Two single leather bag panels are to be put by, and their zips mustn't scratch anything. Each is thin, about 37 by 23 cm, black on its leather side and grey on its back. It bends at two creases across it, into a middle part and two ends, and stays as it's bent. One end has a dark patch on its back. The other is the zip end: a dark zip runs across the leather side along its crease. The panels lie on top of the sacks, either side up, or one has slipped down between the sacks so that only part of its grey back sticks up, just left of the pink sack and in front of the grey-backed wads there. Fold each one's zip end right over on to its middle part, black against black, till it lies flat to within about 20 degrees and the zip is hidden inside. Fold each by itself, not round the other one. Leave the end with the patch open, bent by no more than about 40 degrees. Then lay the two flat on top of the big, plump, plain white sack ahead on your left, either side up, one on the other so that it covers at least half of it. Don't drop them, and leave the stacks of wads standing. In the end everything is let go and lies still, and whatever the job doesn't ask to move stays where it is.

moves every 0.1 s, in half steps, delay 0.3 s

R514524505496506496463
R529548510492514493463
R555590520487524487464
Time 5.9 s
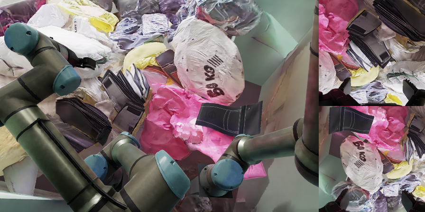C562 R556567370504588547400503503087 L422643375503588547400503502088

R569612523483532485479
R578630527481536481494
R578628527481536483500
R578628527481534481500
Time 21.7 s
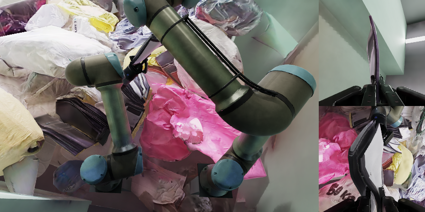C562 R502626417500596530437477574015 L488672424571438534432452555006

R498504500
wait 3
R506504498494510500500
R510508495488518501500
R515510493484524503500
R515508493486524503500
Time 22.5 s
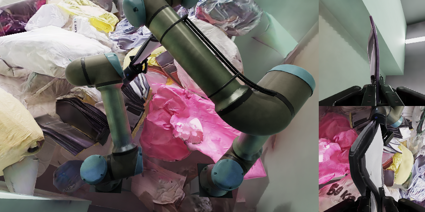C562 R502627417500596529438478575015 L488672424571438534432452556006

R510506495490518501500
R508504495492512499500
R506504496496506500500
R504502498
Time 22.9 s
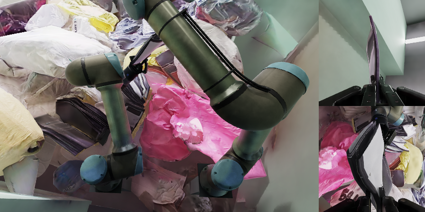C562 R504628416502598520450484585016 L488672424571438534432452556006

hold
hold
hold
R502484496500500500517
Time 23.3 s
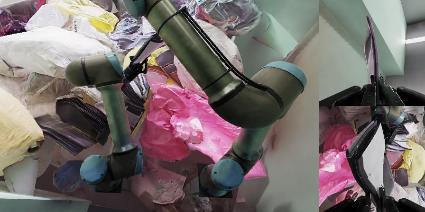C562 R504628416503598518452485586016 L488672424571438534432452556007

R500466494500500500517
R501436488500500500516
R497422488
R509436483 L479488517497496490495
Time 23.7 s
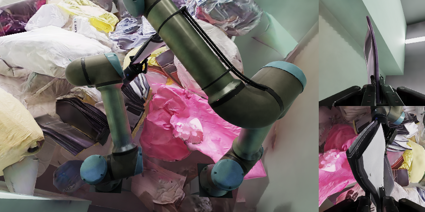C562 R504626415503598518452486587028 L487672424571438534432453556006

R517462479 L458476533495494480495
R519510481498506502500 L420460561491486459495
R511536485496510504500 L399452577488482447495
R505582486491520507500 L382448588484478439495
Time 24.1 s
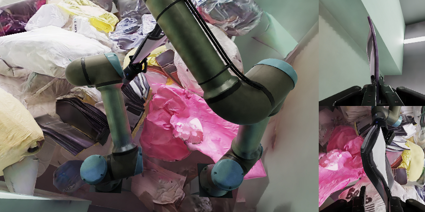C562 R505615412503598517452486587033 L484670427566435536428458555005

R503604482487524507500 L380450586486480439495
R501620480485528509500 L374456580486478437495
R497620480485526509500 L370460577486478435495
R493620480487526509500 L367468569484478435495
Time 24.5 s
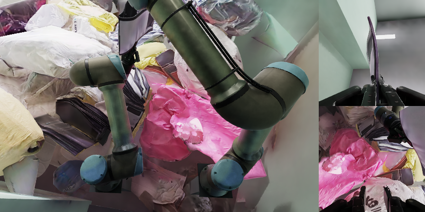C562 R507628409502599512462489592033 L464660442535420549412491547005

R491620481487526507500 L363474565484478435495
R487620483487528507500 L358486553484478435495
R485618485487528509500 L357490546486478435495
R477618484487528509500 L353504532486480437495
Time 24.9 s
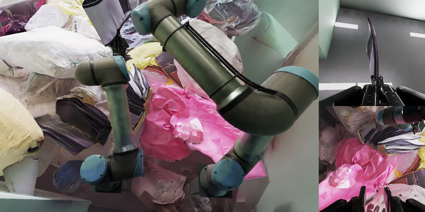C562 R505651405498600503478497597033 L438654456492420559411533533005

R473620486485526509500 L352512524486478437495
R467620488485526507500 L351530506486480439495
R465620490487526507500 L350540496486480441495
R459616489487526507500 L353552482488482445495
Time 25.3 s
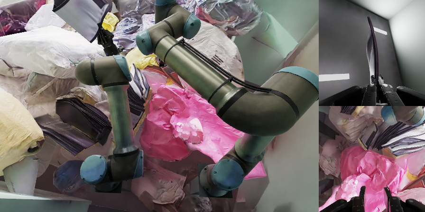C562 R501673403493600495495505600033 L411655463453437562429569516005

R453616491487524507500 L355556478488480447495
R446614492487524507500 L357560474490480447495
R442614494487524507500 L357560474488482447495
R438610494487524507500 L365564481489484451495
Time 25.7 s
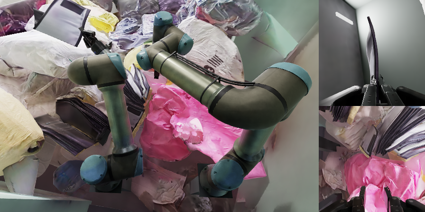C562 R494695401487598488511513598033 L384664461427465559458591502005

R434608496487522507500 L371572487491486457495
R430604497487522507500 L404574503496490474495
R426602499489522507500 L429572513499496488495
R424600499489522507500 L456568523
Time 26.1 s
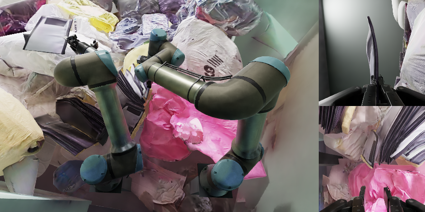C562 R483715400481597483525522594033 L358676458414494551489599492005

R424600499490520505500 L463566520
R438582500490516505500 L481550511
R450562503494512504500 L494538506
R474530502498508504500 L502518502
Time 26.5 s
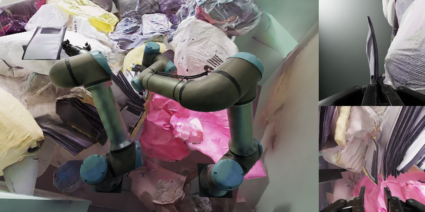C562 R469734399474594479537530588033 L347689460413499550494599491005

R488512501 L502514502
L502510500
L502508500
L502508502
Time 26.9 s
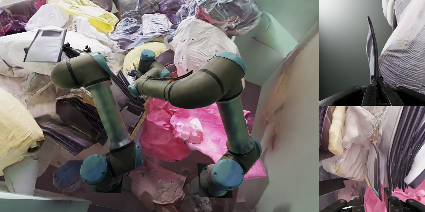C562 R463742399471593478541533585033 L346692461413499550494599492005

L502508502
L502508502
L502508500
L502508500
L502508500
R496516500 L502506500494500494522
R492534497498498500500 L502506500491500487522
R486568497 L500504500489500481522
R482588495496498500500 L500500500489500483512
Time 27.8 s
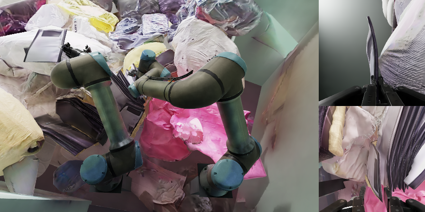C562 R463742399470593479541533585033 L346692461413499550494599491005

R478600495 L519508489493500489500
R478600493496500502500 L538506476
R481580489 L554506470
R483560487 L556504472
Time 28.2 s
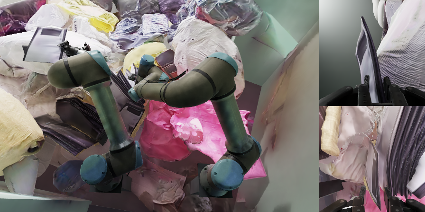C562 R460756399470593477540534585033 L346693461414512549504599485027

R485544485 L562486478
R487544485 L569468485
R487542485 L577448491
R487542485 L579442493
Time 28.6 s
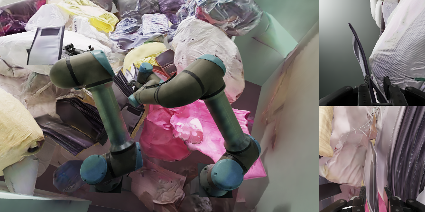C562 R457768397470592476540535585033 L356694455414511549504599485027

R491528487498500500482 L567448494
R495512488496500500482 L552460496
R495498486494498502469 L528480498
R495494486494498504484 L514490501
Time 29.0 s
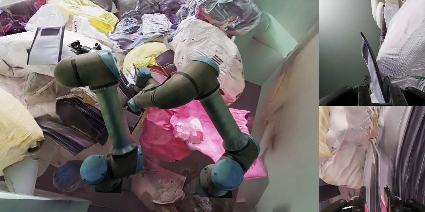C562 R455774395470592476540535585032 L369684454414511549504599485027

R493492487494498504486
R495492490494500504500
R496496494
hold
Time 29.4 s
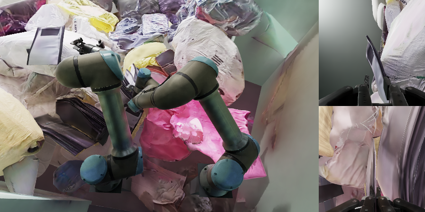C562 R454773392468591472539539583003 L373682454414511549504599485027

hold
hold
R506484496
R515466491
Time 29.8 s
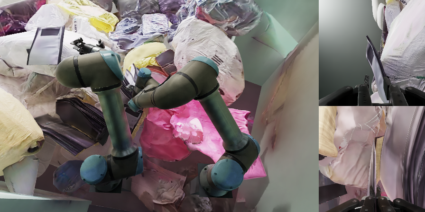C562 R453773391467590470538541583003 L373682454414511549504599485027

R527436484
R535418480
R540406479
R540406479
R540406477
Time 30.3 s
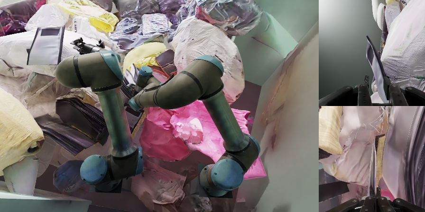C562 R457763389467590470538541583003 L373682454414511549504599485027

R540406477
R539406481
R537408484
R539404491 L517496493505508492528
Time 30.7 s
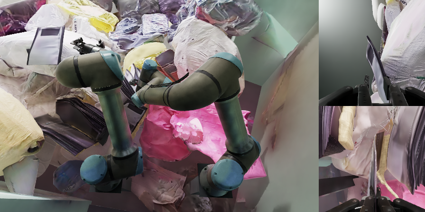C562 R464745385467590470538541583003 L373682454414511549504599485027

R541402493 L533490486511514487528
R546388503 L562482472520528477528
R547376511 L577480465526534472516
R549370519 L591478458528540468500
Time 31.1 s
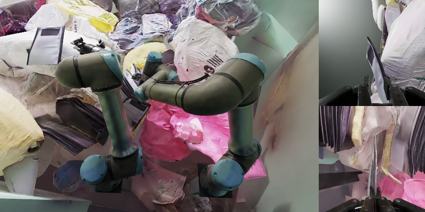C562 R472728383467590470538541583003 L376681453416513553508599488040

R549370521 L591480458528540468500
R551372523 L595482458528540468500
R551370523 L597484458530540466500
R548374529500504500498 L601488457530540466500
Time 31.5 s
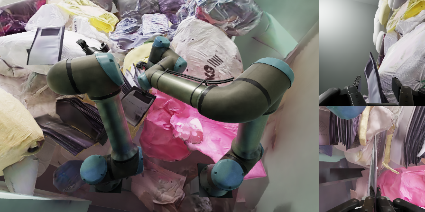C562 R480705385467590470538541583003 L391677446434516574525597501055

R546374537500510500498 L605492455528540468500
R542380555498520500498 L611498453528540468500
R540384567496526500498 L614500452528538468500
R530406592494540502498 L618508450528538468500
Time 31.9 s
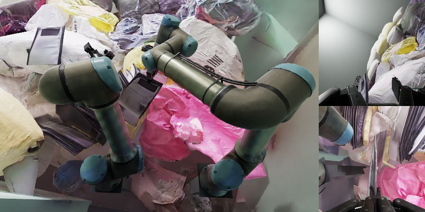C562 R489682390467590471540541582003 L410674439459511591546588510055

R521426608492550501498 L618514450526538468500
R508456621490562501498 L622524452524536470500
R498472620490564501498 L622528452524534472500
R494490622490564501498 L621536454522532475500
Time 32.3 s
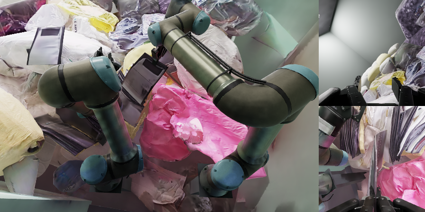C562 R495663406460589477558544569003 L432674430484499599565575511055

R492490622490564501498 L619540454522530475500
R494492614490560501498 L617544456518528477500
R495494604490554501498 L615546458517526479500
R497498574494538500498 L593538466513520483500
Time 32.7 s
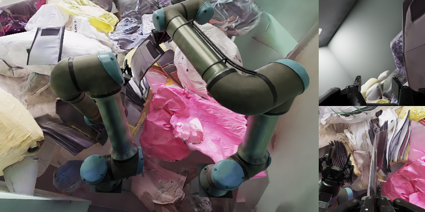C562 R495658428452587489579548538003 L454679421504485599579561506055

R497500548496524500498 L572532473511516487500
R499502520498510500498 L535518486505508492500
R497502510 L514510495
hold
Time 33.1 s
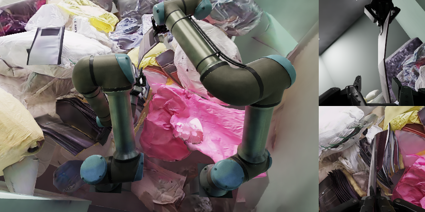C562 R494657443450587499586549513003 L472685414515474595586551500055

hold
hold
hold
hold
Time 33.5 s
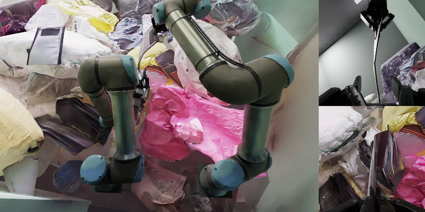C562 R494657444450587499586550511003 L474686414517473595587550499055

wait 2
L503500518502500496500
L504498536507500492500
L509494567511502485500
L510492585511502481500
L513486581507502486500
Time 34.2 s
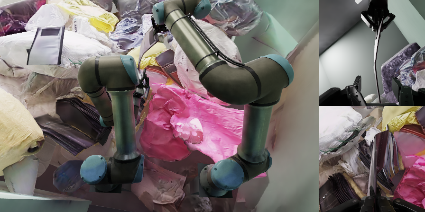C562 R494657444450587499586550511003 L475686417516471594588548500055

L510484563502500494500
L509482551500500500475
L509480551502500500475
L504486532502500500460
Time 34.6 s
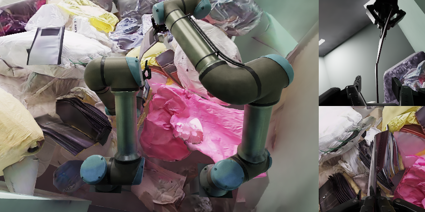C562 R494657444450587499586550511003 L476684430514465593591541501055

L501494514500500500460
L500498500500500500470
L500498500500500500479
L500498500500500500494
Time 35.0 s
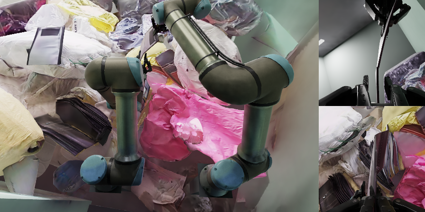C562 R494657444450587499586550511003 L477681437514465592591540502021

hold
hold
hold
hold
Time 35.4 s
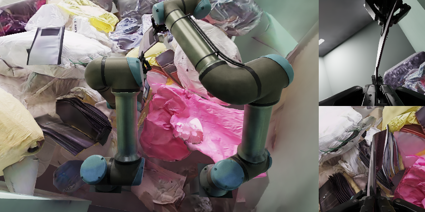C562 R494657444450587499586550511003 L477681437514465593591540501003

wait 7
R502498500500500500518
R504496498500500500518
R518472499500500500517
R532446500500500500505
R533460510512500505500 L474490500499500486497
